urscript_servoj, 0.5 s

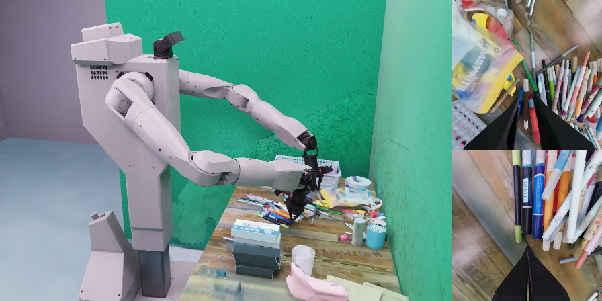R joints -58 -30 75 62 17 23 80, 653 -141 42, -18 12 -98, 60 80 -1, 0. L joints 75 25 -99 -59 69 50 17, 759 68 90, 21 -24 -95, -73 -68 1, 28. Torso joints -301. Base. Head 0 60. Camera 577 -1678 898, -12 93 -34, 99 13 0
servoj([-1.0057, -0.5202, 1.3014, 1.0892, 0.2977, 0.4089, 1.3965]) # right
rq_move(255) # right
servoj([1.3115, 0.4350, -1.7322, -1.0267, 1.2061, 0.8688, 0.2989]) # left
rq_move(175) # left
set_torso([-0.301])
set_base([0.000, 0.000, 0.0000])
set_head([0.0000, 1.0421])

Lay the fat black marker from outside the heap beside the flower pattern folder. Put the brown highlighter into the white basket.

servoj([-1.0176, -0.5213, 1.3311, 1.0866, 0.2810, 0.4092, 1.3806]) # right
servoj([1.2700, 0.3348, -1.7307, -0.8699, 1.0920, 0.8691, 0.4120]) # left
set_base([0.000, 0.000, -0.0007])
